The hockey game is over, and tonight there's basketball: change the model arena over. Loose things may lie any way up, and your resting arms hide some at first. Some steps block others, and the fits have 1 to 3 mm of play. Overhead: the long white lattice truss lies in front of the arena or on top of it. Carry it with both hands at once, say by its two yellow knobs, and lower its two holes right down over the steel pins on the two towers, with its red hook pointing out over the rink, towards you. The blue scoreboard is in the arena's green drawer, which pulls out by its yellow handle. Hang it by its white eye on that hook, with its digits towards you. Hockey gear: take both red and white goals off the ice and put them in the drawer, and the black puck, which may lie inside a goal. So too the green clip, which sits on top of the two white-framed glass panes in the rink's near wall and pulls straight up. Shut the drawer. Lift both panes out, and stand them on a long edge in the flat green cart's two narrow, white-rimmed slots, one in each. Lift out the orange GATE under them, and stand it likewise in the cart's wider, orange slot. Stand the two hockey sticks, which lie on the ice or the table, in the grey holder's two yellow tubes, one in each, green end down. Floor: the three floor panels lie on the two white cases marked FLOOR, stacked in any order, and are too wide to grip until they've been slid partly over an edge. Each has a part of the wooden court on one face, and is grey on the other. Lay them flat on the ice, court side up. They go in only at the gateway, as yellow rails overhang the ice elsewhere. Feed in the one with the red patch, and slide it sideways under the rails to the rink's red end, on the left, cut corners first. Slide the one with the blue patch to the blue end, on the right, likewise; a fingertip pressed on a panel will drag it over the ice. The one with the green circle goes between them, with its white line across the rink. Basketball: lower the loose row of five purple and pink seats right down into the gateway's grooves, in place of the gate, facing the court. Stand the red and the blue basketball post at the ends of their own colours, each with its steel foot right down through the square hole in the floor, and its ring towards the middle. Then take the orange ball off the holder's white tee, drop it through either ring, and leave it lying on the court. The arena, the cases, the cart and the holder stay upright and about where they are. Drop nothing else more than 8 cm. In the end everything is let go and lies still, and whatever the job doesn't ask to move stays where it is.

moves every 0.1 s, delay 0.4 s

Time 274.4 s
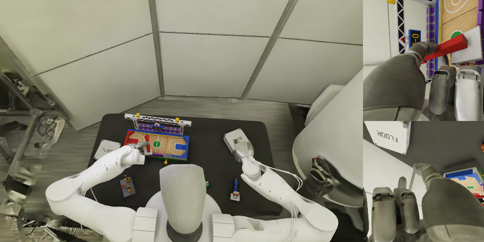C558 R579775378509586550487550415025e624715273 L450788389574547548444583505012e382725299

Re501505498 L483503511484478476490
Re501506498 L483504510484478475490
L482504510485478475490e501499501
L483504511486478475490e501499502
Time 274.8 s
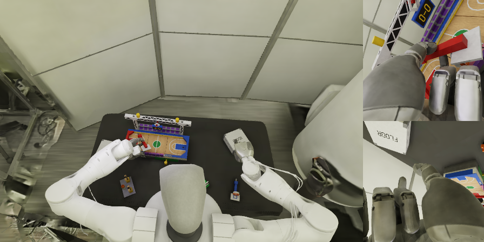C558 R579775378509586550487550415025e625715273 L442789393570535563482593468012e382726298

L483503512487478474490
L483504511487479473490
L482504510488479473490
L483505510490479472490
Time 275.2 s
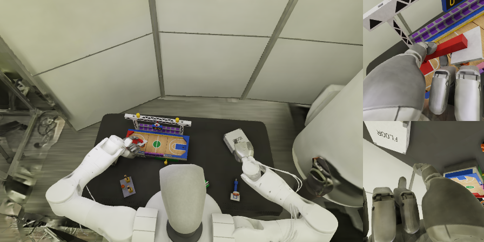C558 R579775378509586550487551415025e625717272 L435791397558526577531580449012e382727298

L483505510490479471490
L483505510491479471490
L483505510492479472490
L488504507495485480490
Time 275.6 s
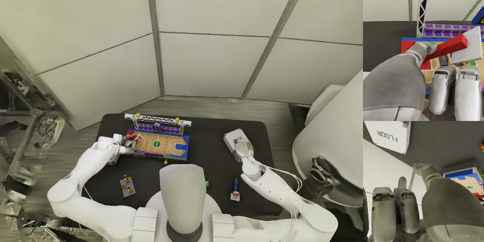C558 R579775378509586550487551415025e625717272 L428792401540521589575548455012e382729298

L493503505497491487490
L497501503499496493490
hold
hold
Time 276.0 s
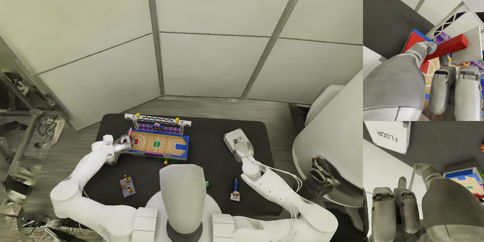C558 R579775378509586550487551415025e625717272 L422794405519519596597507479012e383732298

hold
L500501501500501501490
L500503501500501502490
L501502501
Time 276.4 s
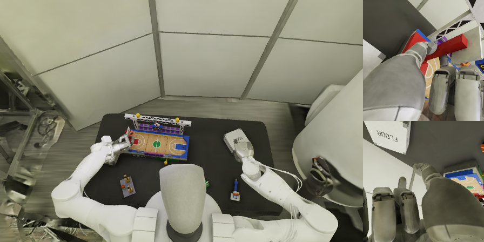C558 R579775378509586550487551415025e625717272 L420794406516519597599498484012e383733299

L501502500
L500503500
L500504500
L500504500e501508498
L500504500e500509497
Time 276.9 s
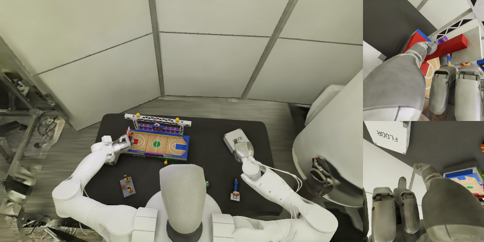C558 R579775378509586550487551415025e625717272 L420795406516519597599500483012e384734299

L500504499
L500502499
L500503500
L500502500
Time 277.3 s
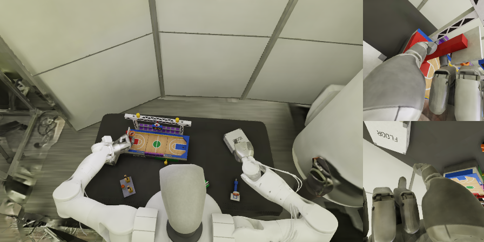C558 R579775378509586550487551415025e625717272 L420796407516519597599500483012e384735299

hold
hold
hold
L500502500
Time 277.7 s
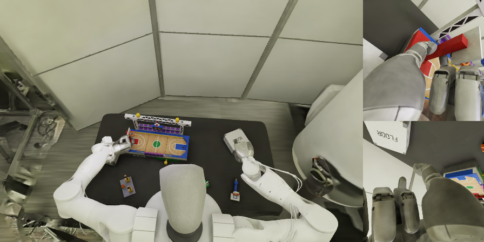C558 R579775378509586550487551415025e625717272 L420798406516519597599500484012e384736299

L500504500
L500506500
L500507500
L500505500
L500503500
hold
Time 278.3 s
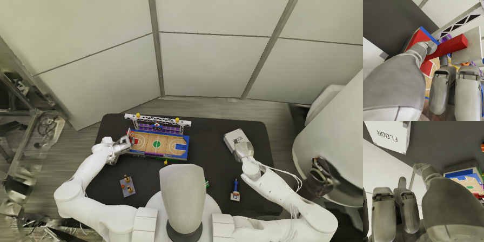C558 R579775378509586550487551415025e625717272 L420798406516519597599500484012e384737299

Le500505497
Le500505497
hold
hold
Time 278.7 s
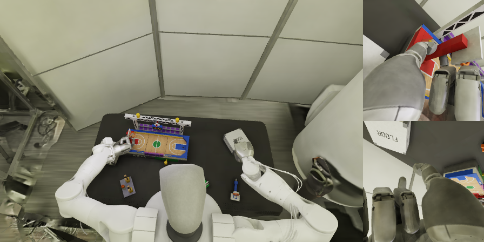C558 R579775378509586550487551415025e625717272 L420800406516519597599500483012e385738300

hold
R500500500500500500510 L500500500499501501517
R500500500500500500510 L500500500499501500517
R500500500500500500505 L500500500500500500512
